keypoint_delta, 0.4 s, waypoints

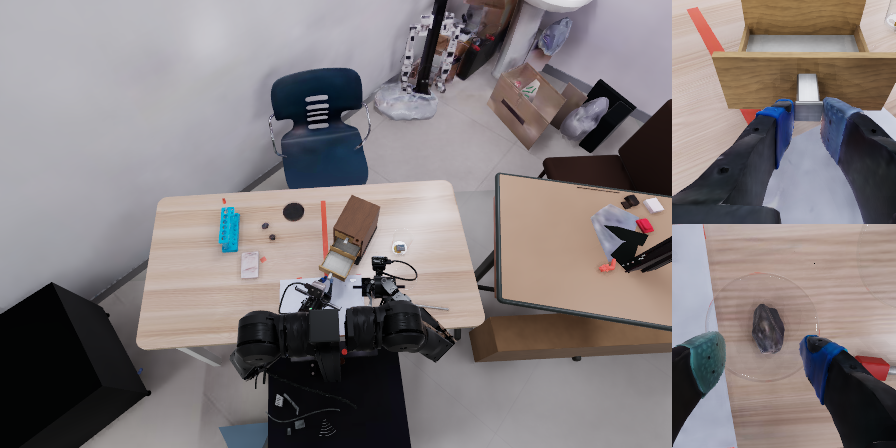R 132 1279 422, 1 95 31, 100 -1 0, 41. L -31 1256 443, 43 22 88, 90 0 -44, 14. Camera 1346, 0 89 46, 100 1 0

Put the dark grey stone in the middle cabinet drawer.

R502544491499498501490499508 L500500500488500506512500494
